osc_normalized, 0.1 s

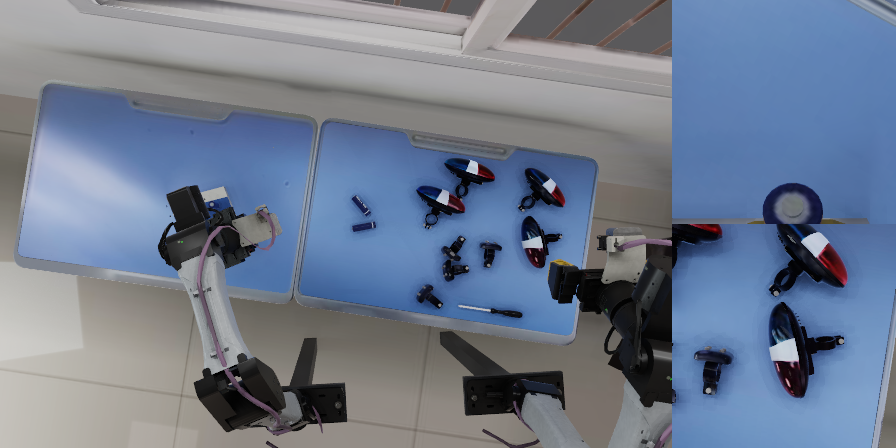R 279 -276 305, 48 -2 -87, -2 -100 1, 94. L 367 300 86, 13 -33 -94, -95 -32 -2, 13. Camera 333 132 1217, 4 -1 -100, -5 -100 0

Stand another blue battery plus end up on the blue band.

[0.000, 0.000, 0.000, 0.000, 0.000, 0.000, -1.00, 0.017, 0.067, 0.003, -0.072, -0.034, 0.036, 1.00]
